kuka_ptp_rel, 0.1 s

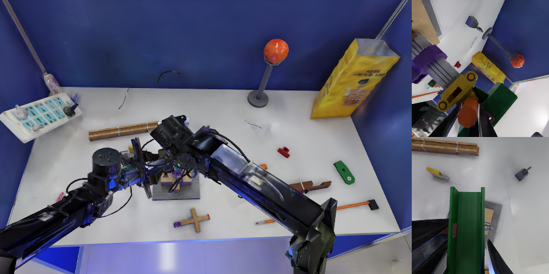R joints 48 110 107 -60 17 27, 361 7 187, 46 12 -88, 27 -96 1, 37. L joints -26 88 44 24 25 -119, 369 43 164, 57 -75 -34, 67 18 72, 16. Camera -2 9 853, 54 -10 -84, -6 -99 8

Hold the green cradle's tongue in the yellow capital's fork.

R: PTP_REL {A1 -0.01, A2 -0.17, A3 -0.22, A4 0.05, A5 -0.01, A6 -0.01}
R: GRIP(45.7)
L: PTP_REL {A1 0.03, A2 0.02, A3 0.00, A4 -0.36, A5 -0.45, A6 -0.07}
L: GRIP(2.4)
